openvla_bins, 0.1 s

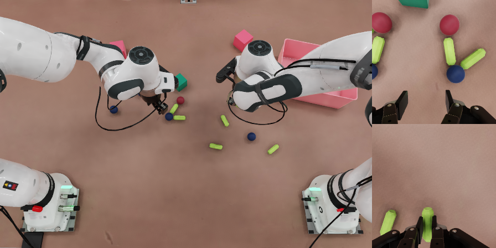R 210 -96 1087, -2 37 93, 69 -67 28, 17. L -127 -67 1058, 1 36 93, 76 61 -25, 60. Camera 1032, 0 -36 -93

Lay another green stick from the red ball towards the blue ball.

118 129 126 127 130 131 1 124 128 128 127 124 120 172
